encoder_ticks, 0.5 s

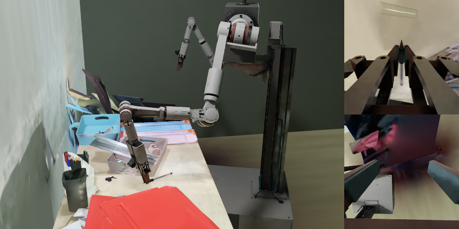R joints 123 -67 -84 -117 29 136 8, 447 -412 227, 24 0 -97, -1 -100 0, 78. L joints -97 -57 75 -79 -36 110 -29, 401 708 21, -19 -18 -96, 71 -70 -1, 8. Torso joints 644. Base. Camera 28 2158 857, 17 -92 -34, -98 -18 0
3442,1289,1096,711,2381,3592,2142,78,941,1397,2900,1145,1637,3296,1721,8,644,0,0,2048

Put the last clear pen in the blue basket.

3442,1289,1096,711,2381,3592,2142,78,902,1439,2855,1073,1600,3424,1684,3,644,0,0,2049
